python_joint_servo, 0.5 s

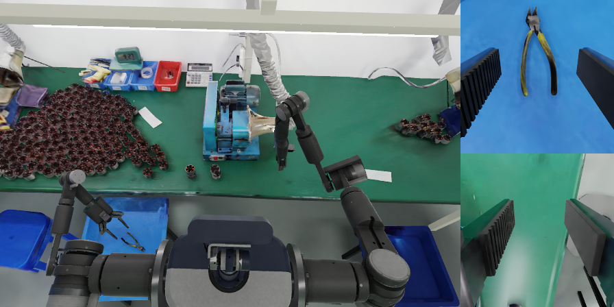R joints -27 88 61 -84 31 140 120, 487 -204 178, 1 -13 -99, -99 -13 0, 41. L joints -92 -59 85 -96 -68 121 114, 252 498 -90, -39 -51 -77, -80 60 1, 58. Camera -108 4 1187, 53 0 -85, 3 -100 1
right.servo_j([-0.464, 1.539, 1.059, -1.460, 0.541, 2.448, 2.088])
right.gripper.move(0.041)
left.servo_j([-1.603, -1.021, 1.484, -1.676, -1.182, 2.120, 1.995])
left.gripper.move(0.058)

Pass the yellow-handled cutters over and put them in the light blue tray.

right.gripper.move(0.043)
left.servo_j([-1.765, -0.999, 1.446, -1.696, -1.265, 2.280, 1.881])
left.gripper.move(0.061)
